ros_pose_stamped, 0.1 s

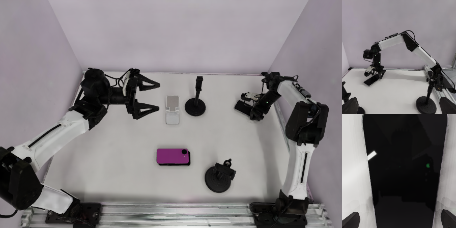R 483 -417 25, 6 14 -99, 83 -55 -3, 94. L 302 79 376, 1 -100 0, -100 -1 2, 94. Camera -103 34 888, 55 -1 -84, 0 -100 1
right_pose: {position: {x: 0.4833, y: -0.4167, z: 0.0247}, orientation: {x: -0.878, y: -0.472, z: -0.061, w: 0.049}}
right_gripper: {position: 0.0938}
left_pose: {position: {x: 0.3023, y: 0.0789, z: 0.3765}, orientation: {x: 0.507, y: -0.494, z: 0.497, w: 0.501}}
left_gripper: {position: 0.0939}

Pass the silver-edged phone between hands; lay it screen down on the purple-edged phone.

right_pose: {position: {x: 0.4867, y: -0.4166, z: 0.0222}, orientation: {x: -0.876, y: -0.475, z: -0.075, w: 0.046}}
right_gripper: {position: 0.0943}
left_pose: {position: {x: 0.3024, y: 0.0789, z: 0.3765}, orientation: {x: 0.507, y: -0.494, z: 0.498, w: 0.501}}
left_gripper: {position: 0.0944}
